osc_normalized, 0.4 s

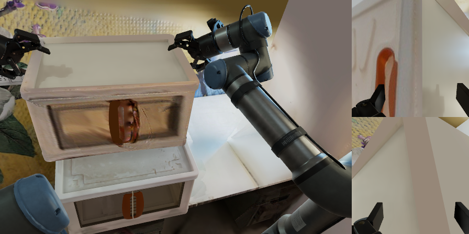R 538 -135 600, 39 70 -60, -4 -64 -77, 88. L 470 287 603, 44 -66 -61, 15 -62 77, 88. Camera -257 15 1043, 73 -17 -66, -12 -99 11

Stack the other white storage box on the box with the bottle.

[-0.111, -0.037, -0.005, 0.000, 0.000, 0.000, -1.00, -0.112, -0.040, -0.004, 0.000, 0.000, 0.000, -1.00]
